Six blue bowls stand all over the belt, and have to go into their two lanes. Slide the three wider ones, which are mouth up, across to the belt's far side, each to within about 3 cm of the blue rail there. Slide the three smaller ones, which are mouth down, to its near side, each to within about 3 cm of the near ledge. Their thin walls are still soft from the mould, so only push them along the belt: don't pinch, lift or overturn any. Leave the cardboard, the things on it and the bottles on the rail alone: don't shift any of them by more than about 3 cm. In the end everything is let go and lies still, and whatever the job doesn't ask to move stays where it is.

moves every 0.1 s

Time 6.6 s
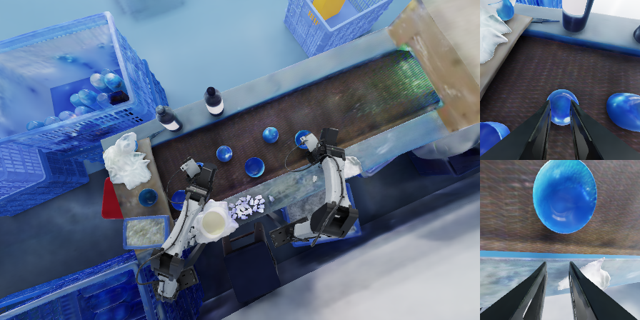C581 R592733295513598516581480555033 L447731278456570556579500561030

hold
hold
hold
hold
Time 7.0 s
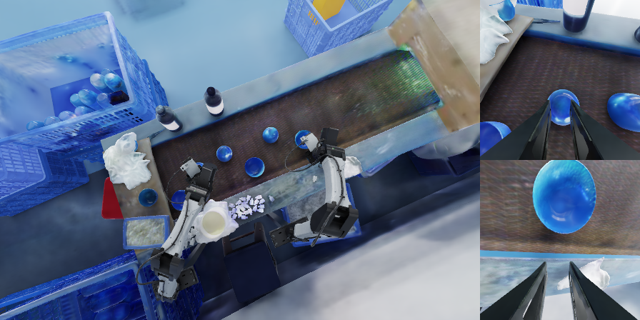C581 R592733295513598516581480555033 L447731278456570556579501561030

R500502500 L499502504
R501504502 L497505507501501499500
R503509504500499501500 L492514516501502499500
R504514506499498501500 L488521523500503499500
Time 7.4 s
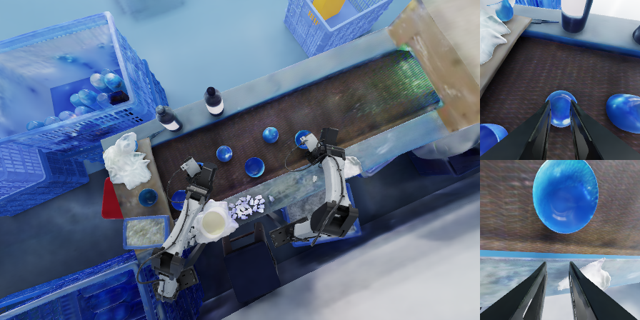C581 R592735294513598515581481556033 L447733279456570557579500561030

R507520510500497501500 L484528531500505499500
R508523514501496500500 L480531535500505499500
R507523516502495500500 L482527534501506498500
R506523516503495501500 L486523534501507498500
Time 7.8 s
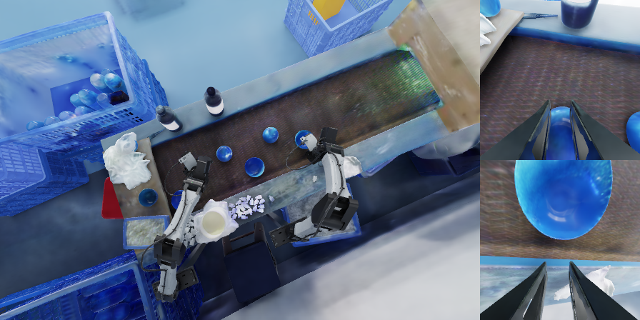C581 R595742296512598512579483558033 L440743288456570556580502560030

R504518516503496501500 L495515524500506497500
R502514515503496501500 L502509515500505496500
R497508516503497501500 L511504498496503493500
R493503518504498502500 L518503485493501491500
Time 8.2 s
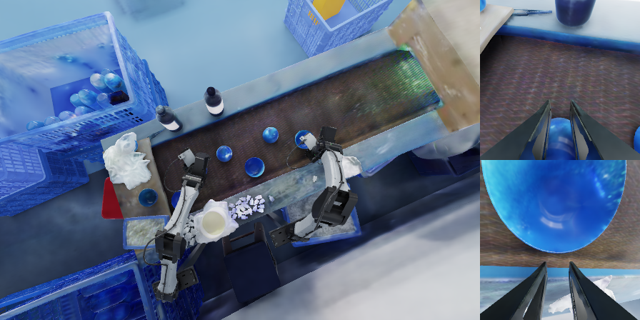C581 R597746299513598513578482560033 L439746291459572556581502558030

R490501520504498501500 L525503474489499489500
R488501521504497500500 L530504465486497487500
R486502518503497500500 L529502468488498488500
R484503520503497500500 L530501465487497487500
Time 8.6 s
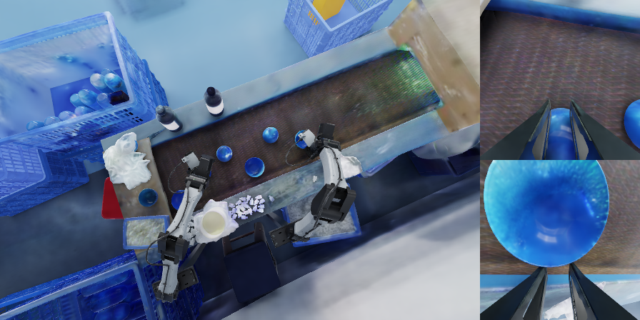C581 R595746304513598515576480562033 L446748284463580548580501560030

R485503522503497499500 L529501461486496486500
R487503520503497499500 L525498465487496487500
R485503520503497498500 L528496463487496486500
R485503522503497498500 L530493461486495485500
